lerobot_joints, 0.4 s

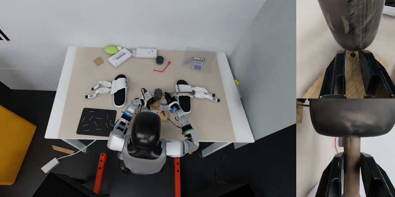R joints -28 -40 24 2 -45 -7 8, 387 -96 91, 84 52 -14, 13 6 99, 20. L joints -37 10 -14 10 -2 33 -38, 366 -25 42, 52 -76 -40, -83 -56 -1, 16. Camera -175 -16 1037, 48 3 -88, 10 -99 2
{"right_j1.pos": -28.2, "right_j2.pos": -40.3, "right_j3.pos": 23.9, "right_j4.pos": 1.8, "right_j5.pos": -44.7, "right_j6.pos": -7.4, "right_j7.pos": 7.5, "right_grip.pos": 24, "left_j1.pos": -37.3, "left_j2.pos": 10.5, "left_j3.pos": -14.0, "left_j4.pos": 10.3, "left_j5.pos": -2.0, "left_j6.pos": 33.3, "left_j7.pos": -38.3, "left_grip.pos": 19}

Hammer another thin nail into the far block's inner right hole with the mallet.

{"right_j1.pos": -28.4, "right_j2.pos": -41.2, "right_j3.pos": 25.0, "right_j4.pos": 1.2, "right_j5.pos": -44.0, "right_j6.pos": -6.6, "right_j7.pos": 12.0, "right_grip.pos": 0, "left_j1.pos": -28.1, "left_j2.pos": 35.4, "left_j3.pos": -17.1, "left_j4.pos": -11.8, "left_j5.pos": 0.5, "left_j6.pos": 26.6, "left_j7.pos": -55.6, "left_grip.pos": 20}
